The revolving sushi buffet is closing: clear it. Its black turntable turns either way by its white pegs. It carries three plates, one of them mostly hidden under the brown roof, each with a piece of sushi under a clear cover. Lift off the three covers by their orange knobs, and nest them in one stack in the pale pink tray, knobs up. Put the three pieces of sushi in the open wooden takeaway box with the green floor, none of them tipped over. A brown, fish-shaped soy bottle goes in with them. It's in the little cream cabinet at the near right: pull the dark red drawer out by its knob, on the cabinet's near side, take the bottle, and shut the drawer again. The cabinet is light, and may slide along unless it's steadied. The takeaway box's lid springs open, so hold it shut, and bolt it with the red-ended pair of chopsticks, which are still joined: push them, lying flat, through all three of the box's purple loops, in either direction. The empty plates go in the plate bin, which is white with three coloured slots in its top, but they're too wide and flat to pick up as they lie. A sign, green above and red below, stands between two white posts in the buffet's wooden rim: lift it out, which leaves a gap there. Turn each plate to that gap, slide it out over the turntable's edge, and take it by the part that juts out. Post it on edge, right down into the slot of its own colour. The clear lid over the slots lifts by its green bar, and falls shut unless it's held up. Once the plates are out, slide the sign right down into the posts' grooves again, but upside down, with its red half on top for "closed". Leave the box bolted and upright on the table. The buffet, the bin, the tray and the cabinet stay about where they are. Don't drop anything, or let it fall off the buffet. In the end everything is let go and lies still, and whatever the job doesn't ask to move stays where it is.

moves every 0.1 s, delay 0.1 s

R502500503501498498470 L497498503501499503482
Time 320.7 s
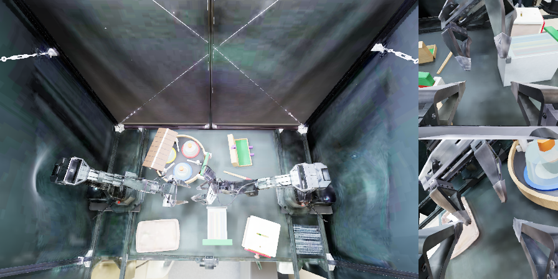C565 R477768303414551501467445423056 L471771303589545490514494599059

R504500506503497495470 L494495507503498506482
R509500515505493491482 L488487514505496510489
R511495523507490490500 L486480519506495514500
R512488528507487490500 L485477525506494517500
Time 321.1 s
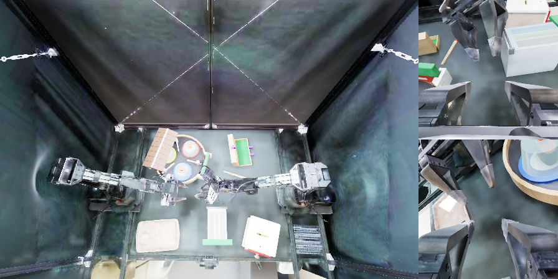C565 R481772306421561497468454417033 L467770306582556496512490599044

R514485529505486490500 L484478529504493519500
R515484529505484491500 L489481534501491520500
R516485530504482492500 L493484536499490520500
R516485530503480495500 L497488539497490520500
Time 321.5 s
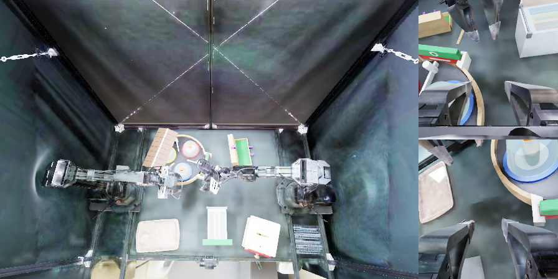C565 R488772317434574484483465408033 L462766318563578505505489599044

R516485531502479496500 L499491541496490520500
R516489531500479499500 L501492542495491520500
R516493530499478500500 L501493541493492519500
R516493530497479503500 L501496534493493515500
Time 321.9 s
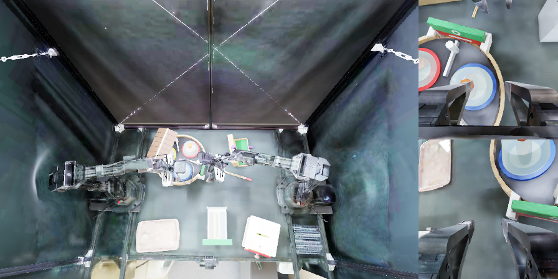C565 R495771326443576468508466406033 L461766332540591505497496600044

R516493530497479505500 L501498528494495510500
R514493529496479508500 L503498517497497505500
R512492528495480510500 L503499510
R506493525495481512500 L504496505
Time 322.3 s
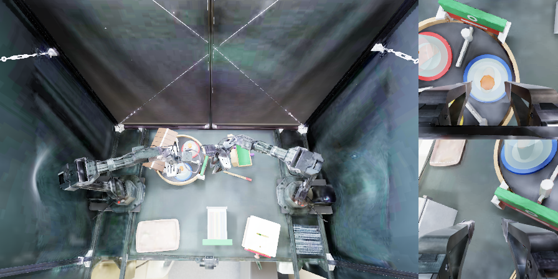C565 R500771335448571453532465412033 L460768337532595502493500600044

R500493522495481513500 L504494503
R492494518496481514500 L504492503
R487494515496481515500 L504492504
R485494514497481515500 L504492503
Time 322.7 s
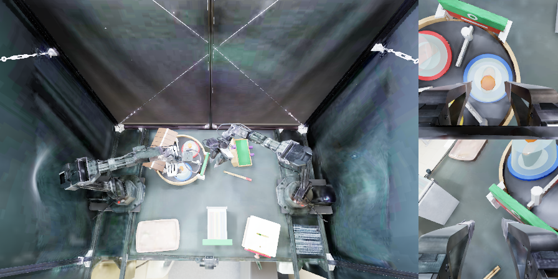C565 R499771342452560436560469426033 L461768337532595502493500600044

R486493514497481516500 L503493503
R488493513497482516500 L502494502
R489493513497482516500 L501495502
R491491512498481516500 L501496501
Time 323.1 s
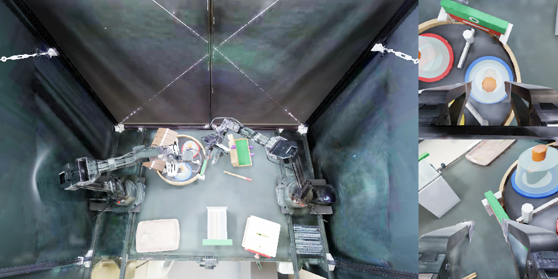C565 R495772345459550424580479443033 L461767338533594502493500600044

R492491510498481516500
R495490506499488511500
R496491506499488510500
R496491506500485512500
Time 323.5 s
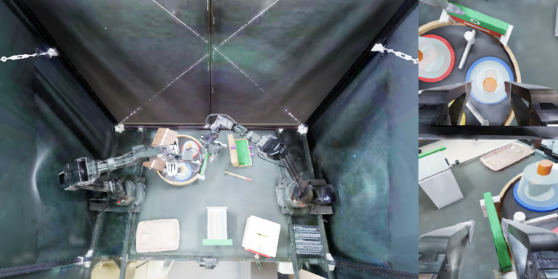C565 R493773347466545417589487457033 L461766338533594503493500600044

R497494506500486511500
R498497503500490509500
R498496501500493508500
R498493501500496506500
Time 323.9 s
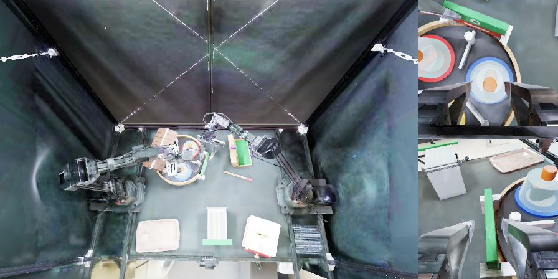C565 R492775349473543414595495468033 L461766338534594503493500600044

R499491500500497504500
R499489499500498503500
R499489499
R499489499
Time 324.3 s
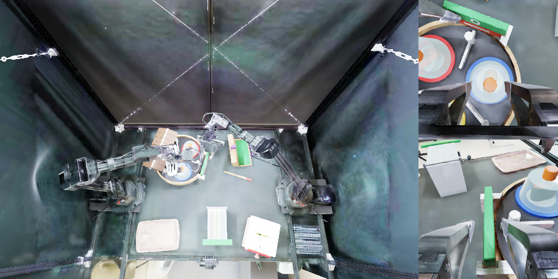C565 R492775349474542413595496470033 L461766338534594503493500600044

R499489498
R499492498
R500492500
R500494499
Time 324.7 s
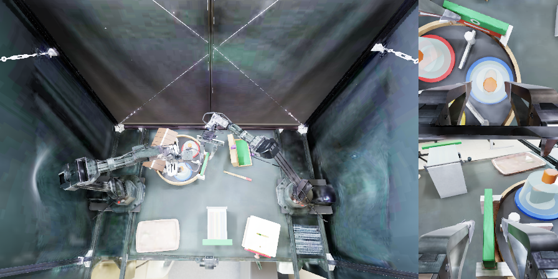C565 R492774349474542413596497471033 L461766338534594503493500600044

R500495500
R499495499
R500495500
R500496500
R500496500
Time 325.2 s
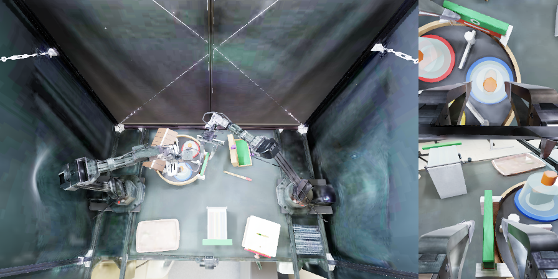C565 R492773349474542413596498471033 L461766338534594503493500600044

R500497500
hold
hold
hold
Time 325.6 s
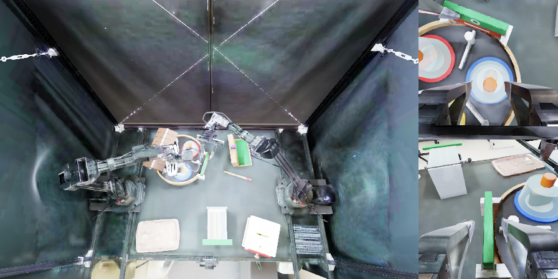C565 R492773349474542413596498471033 L461766338534594503493500600044

hold
R500503500 L500503499
R500507500 L499506499
R500515500 L497513498
R500522500 L495520497
R500529498 L494522496
R501534499498501497500 L494521496
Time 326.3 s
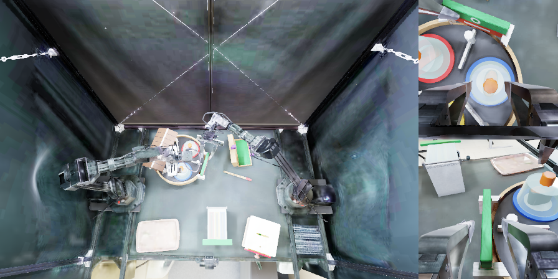C565 R491775349473543414596502471033 L461770338535594503492499600044

R501534498498501496500 L495516496
R502533499498501496500 L496513496499501501500
R502526499498500496468 L497509496499502501465
R502522499497500496468 L497507497499501502465
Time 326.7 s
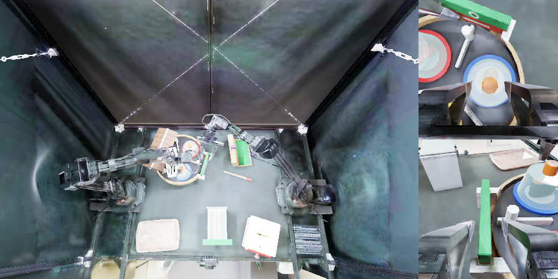C565 R491780350472543414595502470020 L461772337535594503493499600032

R502518498497500497481 L496507498499501502478
R501518499498501497488 L496506498499501502489
R501518499498501496488 L496505498499500502489
R501518499498500497488 L497503498499500502489
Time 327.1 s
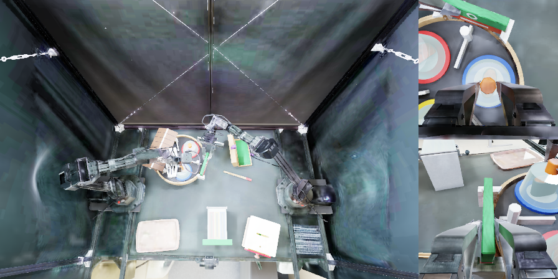C565 R492780349473542414596501471014 L461772337535594503493500600021

R501517499498500497490 L496493498
R501516499498501497490 L497483498
R501511499499500496490 L497471495
R501505499499500496490 L498460493
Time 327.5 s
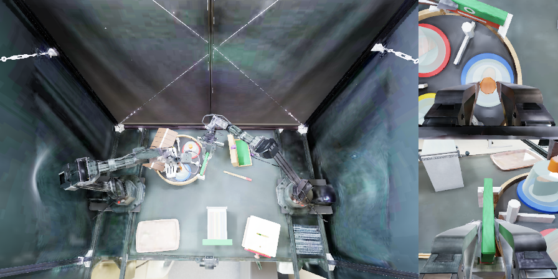C565 R492780349473542413596501471014 L458769336531595501493501600021

R501497499499500497490 L495465483502502497490
R501490499 L491475475501503497490
R502480499 L488487468501504497490
R503473499 L484495465500504498490
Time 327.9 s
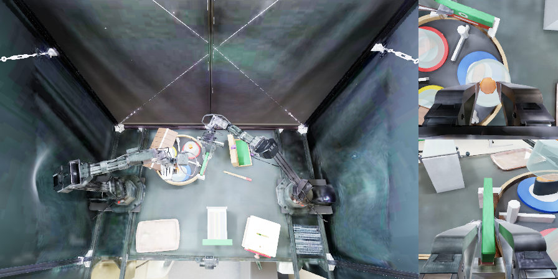C565 R492778349474542413595498470013 L455761329533594501496501600021

R510468497501500499490 L481500463501504499490
R518465495503500500490 L481500463501504500490
R528473491507501498490 L481501463501505500490
R536482488511501495490 L481502464500504499490
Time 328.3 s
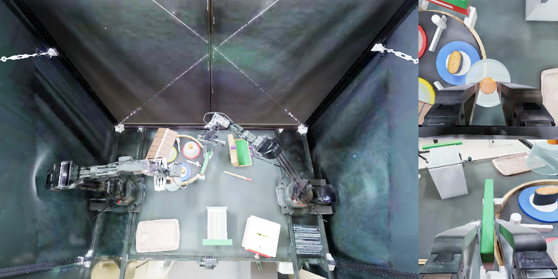C565 R497769346475547415596498470014 L448762314533594499500500600021

R535493487516502494490 L482504464500504499490
R534501485519502492490 L483505464501504500490
R531506481521502491490 L486510465501505500490
R529508476522501491490 L489514466501505500490
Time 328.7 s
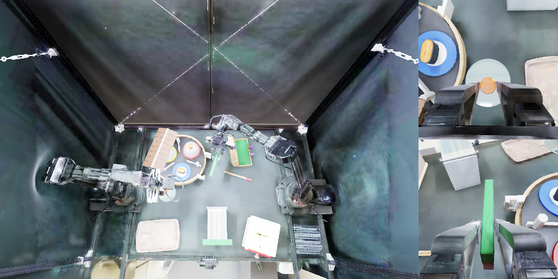C565 R508768341477567429594497467014 L442764301533594498505501600021

R529509475522501491490 L492517466501504499490
R530510475522502490490 L493519465501504499490
R530511477522502490490 L493521465501505499490
R530512477522502490490 L493522465501505500490
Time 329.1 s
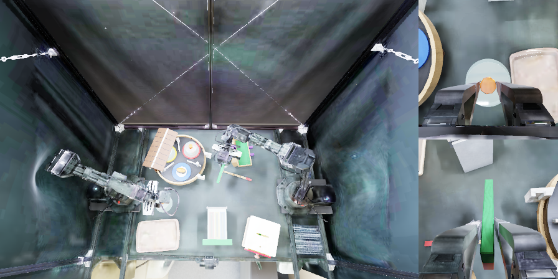C565 R518770332484586451593497464014 L439771289534594496508501600021

R530513477522502490490 L493522466501505500490
R530513478522501490490 L494521466501505500490
R530513478522501490490 L494521466501505499490
R530513479522501490490 L493521465501504499490
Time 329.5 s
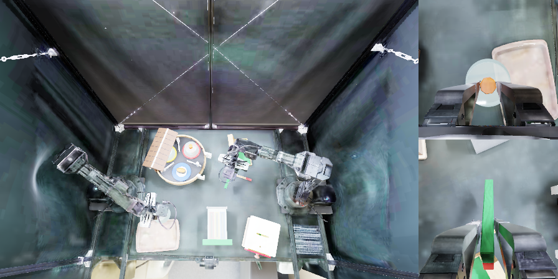C565 R526772325492596472592497461014 L436777279533594495512501599021

R530514479522501489490 L493520464501505499490
R530514480523501489490 L492519464501505499490
R530514480523501489490 L490517465501505500490
R530513480523500489490 L490515465501505499490
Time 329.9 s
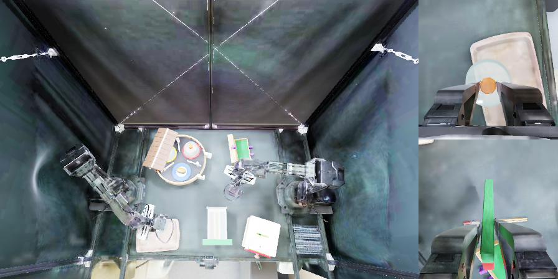C565 R537774316504600502590498457014 L432786265532595495517500599021

R530515482523500489490 L493512470500504499490
R529516483524500489490 L497510474499503498490
R528521485522500489490 L500508483
R526524487519499490490 L501504489
